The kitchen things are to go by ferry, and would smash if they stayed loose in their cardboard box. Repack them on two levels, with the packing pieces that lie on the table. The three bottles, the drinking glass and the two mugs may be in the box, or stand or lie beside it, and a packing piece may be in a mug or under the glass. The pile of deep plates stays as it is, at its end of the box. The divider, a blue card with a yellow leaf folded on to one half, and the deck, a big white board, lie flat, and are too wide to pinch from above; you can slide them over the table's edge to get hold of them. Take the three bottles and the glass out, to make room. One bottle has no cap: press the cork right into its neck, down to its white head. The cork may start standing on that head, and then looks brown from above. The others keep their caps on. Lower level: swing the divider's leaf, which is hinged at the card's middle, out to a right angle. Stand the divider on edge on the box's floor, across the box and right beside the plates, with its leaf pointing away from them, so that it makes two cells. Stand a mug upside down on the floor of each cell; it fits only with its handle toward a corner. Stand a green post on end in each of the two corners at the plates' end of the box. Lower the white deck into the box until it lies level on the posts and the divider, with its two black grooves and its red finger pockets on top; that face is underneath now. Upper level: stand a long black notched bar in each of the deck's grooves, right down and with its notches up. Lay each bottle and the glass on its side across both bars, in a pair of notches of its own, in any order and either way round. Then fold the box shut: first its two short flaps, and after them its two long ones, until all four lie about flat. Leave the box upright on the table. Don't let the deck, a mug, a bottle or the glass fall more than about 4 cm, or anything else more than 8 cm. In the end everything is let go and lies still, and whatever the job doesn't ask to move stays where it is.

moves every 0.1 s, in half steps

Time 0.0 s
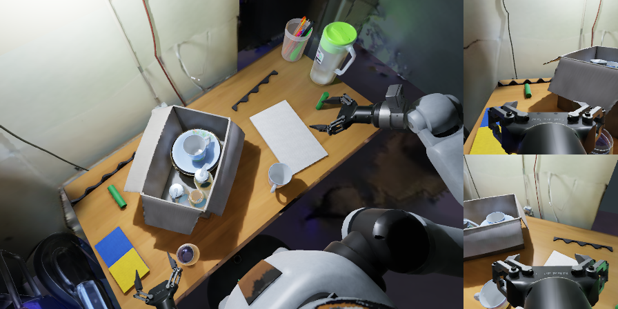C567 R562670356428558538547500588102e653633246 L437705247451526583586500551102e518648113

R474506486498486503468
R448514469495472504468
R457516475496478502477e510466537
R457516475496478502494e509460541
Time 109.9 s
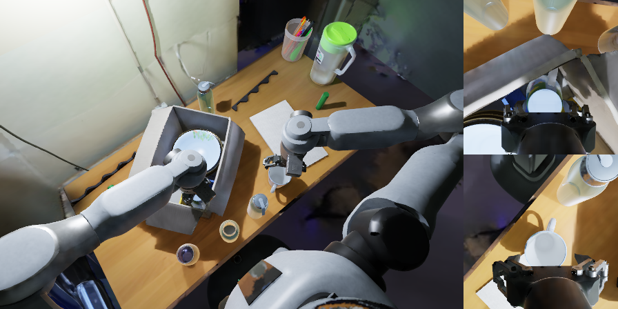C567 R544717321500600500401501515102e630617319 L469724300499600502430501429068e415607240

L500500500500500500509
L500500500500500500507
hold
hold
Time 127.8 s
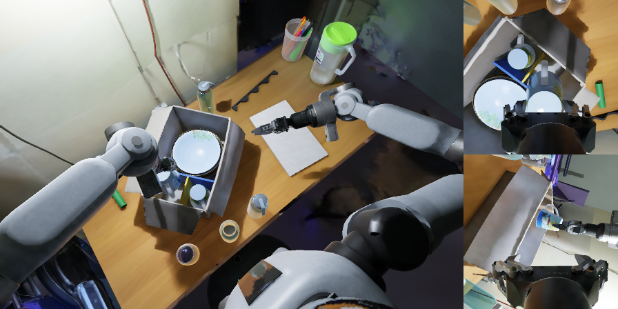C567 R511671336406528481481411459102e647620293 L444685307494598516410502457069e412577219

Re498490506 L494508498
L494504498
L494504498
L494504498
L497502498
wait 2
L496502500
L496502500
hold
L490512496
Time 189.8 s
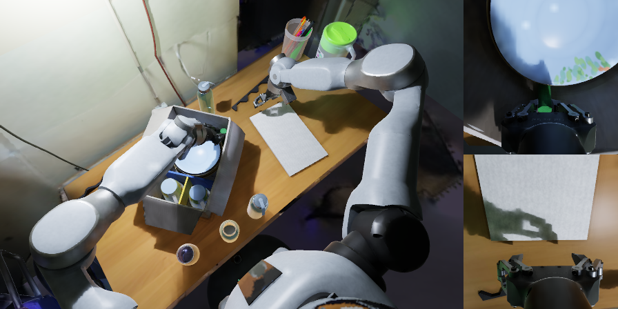C567 R534737411487596523414500450092e591607341 L490717361541580545428498569025e424618251

L504516500
L503514502
L502514501
L504516500
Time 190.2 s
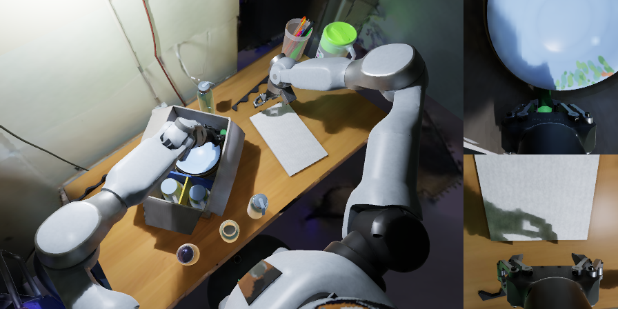C567 R534737411487596523414500450092e591607341 L490719361541579545427499569025e424621251

L503514499e501524498
L503508499e499522497
hold
hold
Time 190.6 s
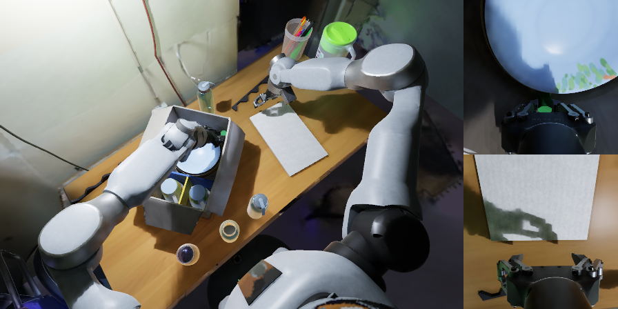C567 R534737411487596523414500450092e591607341 L490721361541579545428499569025e424623251

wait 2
L503500499498502499514
L503500499498502499508
L502500501500500500506
L506500499
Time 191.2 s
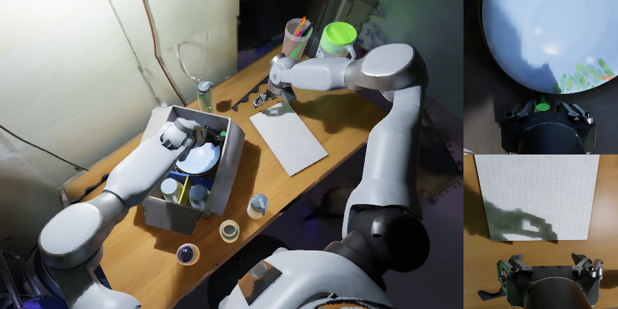C567 R534737411487596523414500450092e591607341 L489721362541580544428499569032e424623251

L506500499
L507500497
L504464498
L503426495
L496404495
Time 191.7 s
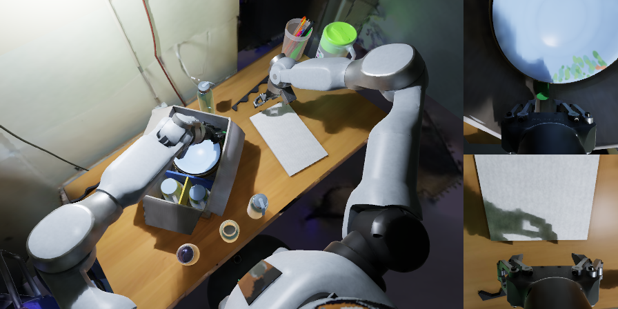C567 R534737411487596523414500450092e591607341 L489711361541580544428499569032e422618249

L489410488
L479416484
L481414485
L479414484
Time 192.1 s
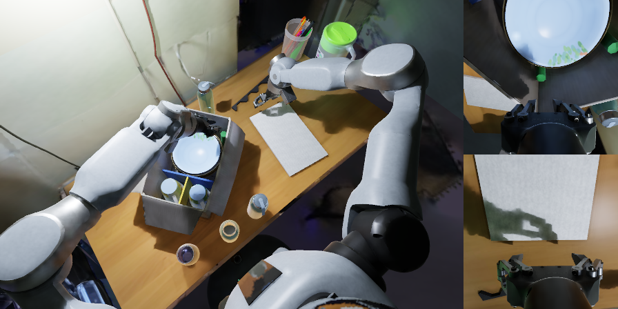C567 R534737411487596523414500450092e591607341 L485694358542580544428500569032e418608244

L479416484
L489450491
L499484497e502478497
L503504495e505488503
